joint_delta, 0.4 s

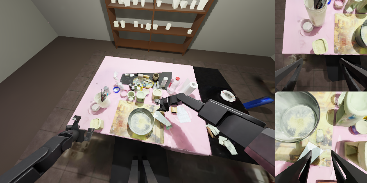R joints -26 29 58 -61 -6 47 12, 452 -150 96, 2 50 -86, 100 -8 -2, 53. L joints -41 -49 -11 109 41 15 -29, 275 359 197, 45 -7 -89, -14 -99 1, 100. Torso joints 0. Base. Camera 219 24 776, 50 0 -87, 0 -100 0

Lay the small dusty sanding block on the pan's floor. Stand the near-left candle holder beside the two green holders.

R487489521530529506460501 L505518487463489489524501 B500500500
